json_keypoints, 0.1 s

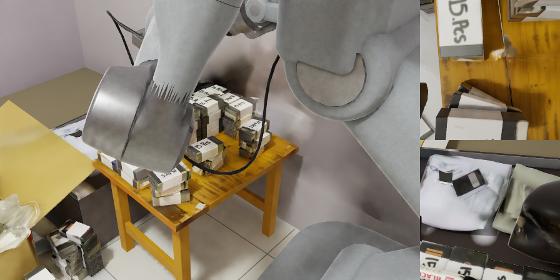R 542 -196 256, 81 14 -57, 16 -99 -2, 100. L 395 38 158, 28 -8 -96, -8 -99 6, 100. Camera -244 595 679, 54 -64 -55, -76 -65 0
{"right": {"points": [444.8, -212.5, 323.5, 533.0, -136.3, 256.9, 551.7, -255.2, 254.5]}, "left": {"points": [361.5, 47.2, 273.2, 389.7, -22.3, 161.8, 399.7, 97.5, 154.7]}}

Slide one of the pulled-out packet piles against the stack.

{"left": {"points": [367.2, 16.7, 272.9, 388.7, -52.1, 159.6, 398.0, 67.7, 152.6]}}
